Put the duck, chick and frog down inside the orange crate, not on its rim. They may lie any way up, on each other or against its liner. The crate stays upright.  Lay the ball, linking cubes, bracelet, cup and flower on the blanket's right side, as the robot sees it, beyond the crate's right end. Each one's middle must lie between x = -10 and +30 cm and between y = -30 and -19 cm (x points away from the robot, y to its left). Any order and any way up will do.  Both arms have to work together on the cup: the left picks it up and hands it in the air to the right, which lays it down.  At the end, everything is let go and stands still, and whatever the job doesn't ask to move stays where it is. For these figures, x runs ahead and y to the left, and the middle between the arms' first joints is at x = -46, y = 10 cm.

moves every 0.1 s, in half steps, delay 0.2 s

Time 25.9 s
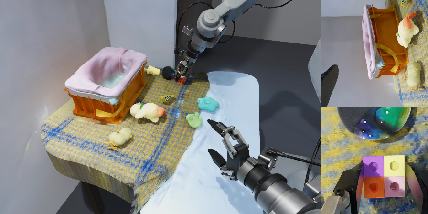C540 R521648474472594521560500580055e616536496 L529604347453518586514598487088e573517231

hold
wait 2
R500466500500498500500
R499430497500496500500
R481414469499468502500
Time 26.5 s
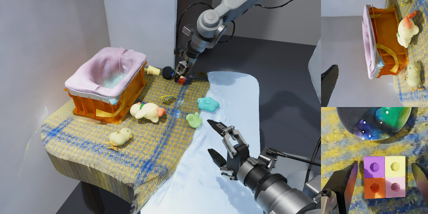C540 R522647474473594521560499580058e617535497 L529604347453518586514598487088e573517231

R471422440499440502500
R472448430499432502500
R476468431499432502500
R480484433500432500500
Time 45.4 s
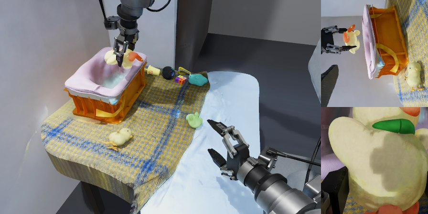C540 R462600431482596523543487589065e555518463 L529604346453518586514598487088e573517231

R460600571503508497490
R498626560501506496490
R509624545
R514604534
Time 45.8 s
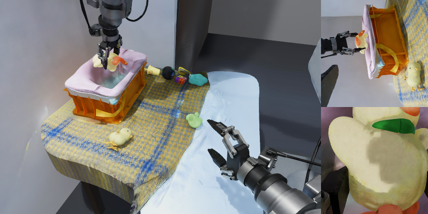C540 R451617444484595525548485587065e550523453 L529604346453518586514598487088e573517231

R513582525
R507556517
R507542517
R505530512
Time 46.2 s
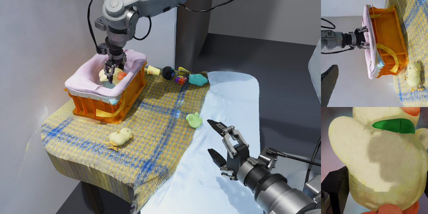C540 R454634449485596525548485586064e550531451 L529604346453518586514598487088e573517231

R503526509
R503518505501500498514
R501512504501500498514
R501504504502500501512
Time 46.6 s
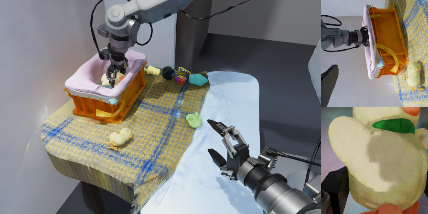C540 R454639450485596525548485586069e550533449 L529604346453518586514598487088e573517231

R501502504e496490501
Re496490499
R497496503
R496496501
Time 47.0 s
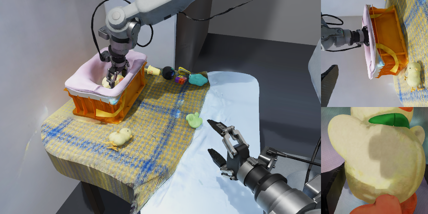C540 R455640450485596526548485586077e550533448 L529604346453518586514598487088e573517231

R497496501
R497496501
R497496501
R497496503
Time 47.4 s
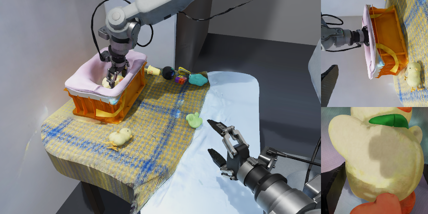C540 R454640450485596525548485586077e550532448 L529604346453518586514598487088e573517231

R497496503
R497496503
R497496503
R497496503
R497498501
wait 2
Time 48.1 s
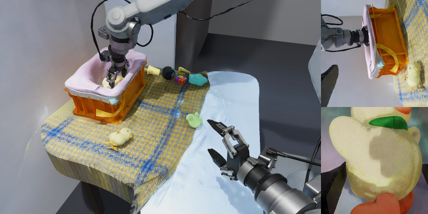C540 R454639450485595526548484586077e550531449 L529604346453518586514598487088e573517231

hold
R496466492
R495434484
R488396467
R487382456
R490378438496486507500
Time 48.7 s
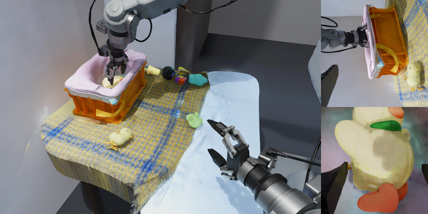C540 R454629449486595527549483586077e550527452 L529604346453518586514598487088e573517231

R495382429494478511500
R512400411495470515505
R518412390495466517505
R533438376494460519505
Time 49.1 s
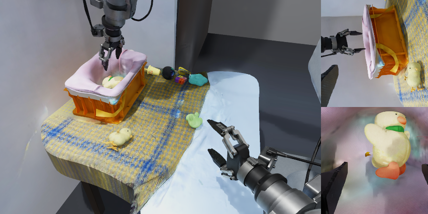C540 R453606437476594523540488591078e552517460 L529604346453518586514598487088e573517231

R537452371493458521500
R547480366494456519500
R548496364494456519500
R550524369492456518500
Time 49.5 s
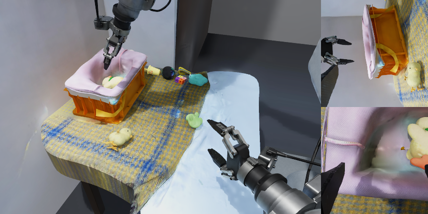C540 R458596413458590510515495599082e557514467 L529604346453518586514598487088e573517231

R552544376492458518500
R548570389495462515500
R542588396495462515500
R526610424496468513500
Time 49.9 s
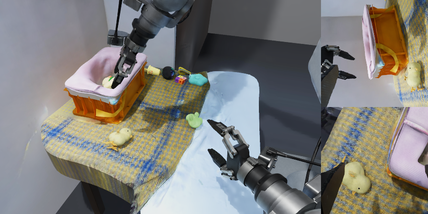C540 R466603386443581490482500598082e559521468 L529604346453518586514598487088e573517231

R518624449497472510500
R508608482498482506500
R504588499499490502500e513554492
R501546504e511536497
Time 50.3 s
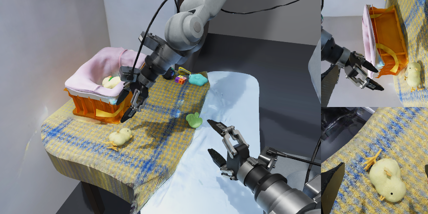C540 R468622377439576478466500594082e559529466 L529604346453518586514598487088e573517231

R504520501
hold
hold
hold
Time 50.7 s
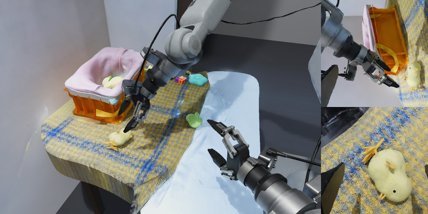C540 R468628377440576477464500593082e560535465 L529604346453518586514598487088e573517231

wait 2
R485534501500504500500
R468566502500508500500
R475584507500506500500
R484582512e507554471
R494564513e511544480
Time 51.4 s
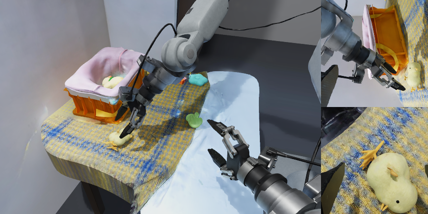C540 R464637376438576478467501594082e560539461 L529604346453518586514598487088e573517231

R498546506
R496520501500502500460
R499508502500500500460
R499500502500500500460
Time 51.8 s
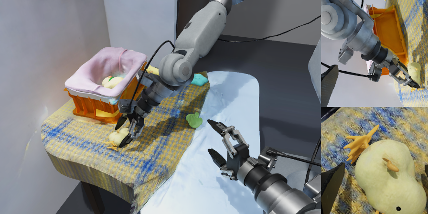C540 R463646377439576478467500595064e560545457 L529604346453518586514598487088e573517231

R501500503502500501460
R499500504502500501460
R500500500500500500460
R500492500
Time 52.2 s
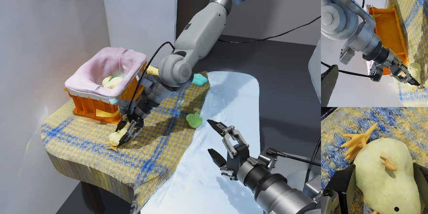C540 R463646378438576479468500595055e560545457 L529604346453518586514598487088e573517231

R500484500
R500460500
R498438499
R494426498e509484526
R497424497e509488524
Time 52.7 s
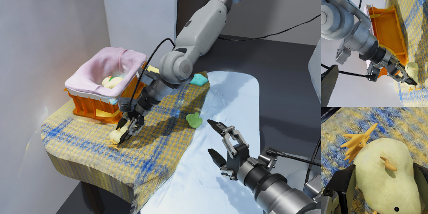C540 R463639378439576479468500595055e561543460 L529604346453518586514598487088e573517231

R497452495
R500480494
hold
hold
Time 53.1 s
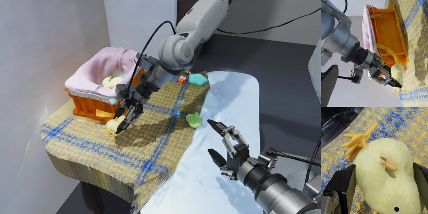C540 R463632378439576479468500595055e562541463 L529604346453518586514598487088e573517231

hold
R502464501499504496490
R501430503498508493490
R493384515494516494490
R497370528491522489490
R487378559490526486490
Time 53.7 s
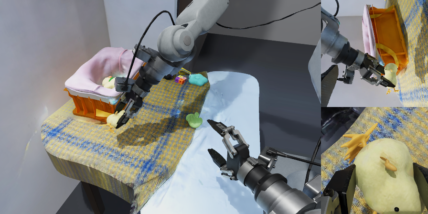C540 R464621380442579482474503597055e562537465 L529604346453518586514598487088e573517231

R476394583490528484490
R465430615491532482490
R454450624491534482490
R450482635492536480490e500458515
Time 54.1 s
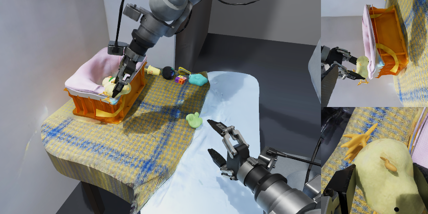C540 R462602394450585486494513599055e563529471 L529604346453518586514598487088e573517231

R446498636490536480490e492460506
R447526639492534480490
R451546633493534481490
R460580605493530483490
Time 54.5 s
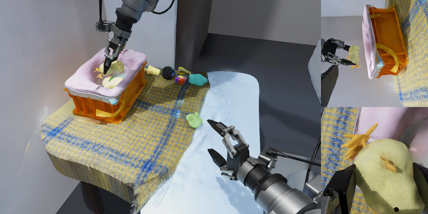C540 R453601420460591490520519596055e562524471 L529604346453518586514598487088e573517231

R467604584493528483490
R483624547495518488490e469534446
R490628518500512494490e474538443
R499610502504506495490
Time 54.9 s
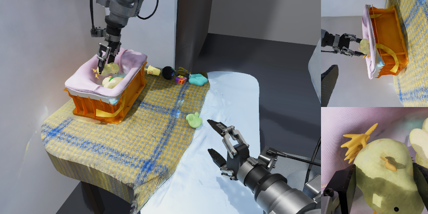C540 R446619434468594491537522590055e558528464 L529604346453518586514598487088e573517231

R501586492
R496558499
R500546500
R500532500
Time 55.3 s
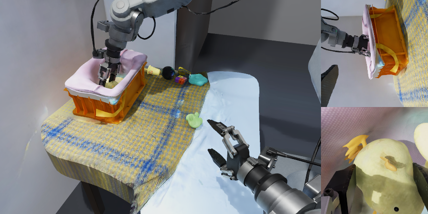C540 R445636432470595492539520590055e554534455 L529604346453518586514598487088e573517231

R500524500
R499516502500500500514e494492492
R501512504500500500513e495488496
R501504509502500501511
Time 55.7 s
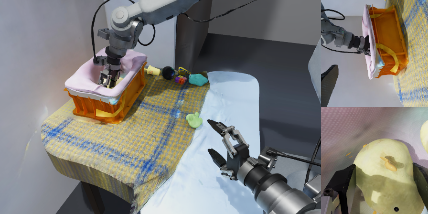C540 R445641431470595492540521589056e553536452 L529604346453518586514598487088e573517231

R498500506
hold
hold
hold
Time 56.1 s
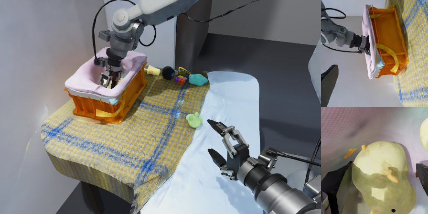C540 R445642432470595492540520589066e552535452 L529604346453518586514598487088e573517231

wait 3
R501464509500500500505
R505432516500500500505
R505392523499496502500
R511374518499494502500
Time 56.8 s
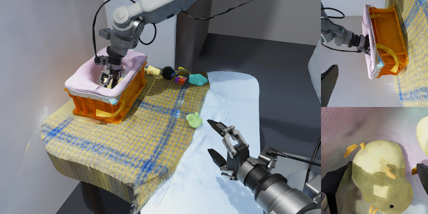C540 R446636435470595493541519589070e554531457 L529604346453518586514598487088e573517231

R527366509501474504500
R542370499500452506500
R576402491504438508500e526298538
R606426496510430507500e540320532
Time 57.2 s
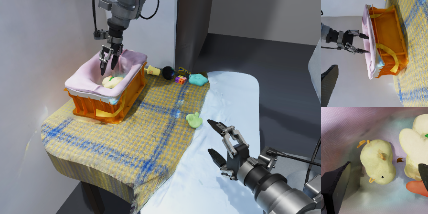C540 R451609435468593484519523595071e560509470 L529604346453518586514598487088e573517231

R622468493511430504500
R615496463507432504500
R607514448503432505500
R600520450501432504500
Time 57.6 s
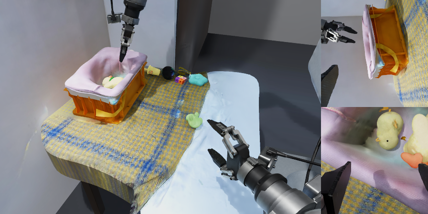C540 R469602433472593477475516596071e566488475 L529604346453518586514598487088e573517231

R595528453503434505500e506470494
R590530455503434505500e496468486
R591536458504432506500
R587538458504434506500
